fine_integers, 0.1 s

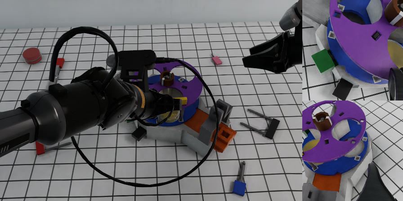R 454 -162 189, 37 76 -53, 82 -53 -20, 42. L 372 49 141, 59 -30 -75, -22 -95 21, 1. Camera 17 48 581, 64 1 -77, -1 -100 -2
45391,-16221,18936,-20943,-9934,-10017,4249,37174,4866,14117,26990,-2046,9495,88

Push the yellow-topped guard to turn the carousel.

45407,-16223,18927,-20940,-9932,-10015,4242,36976,2498,14322,26716,503,8552,156
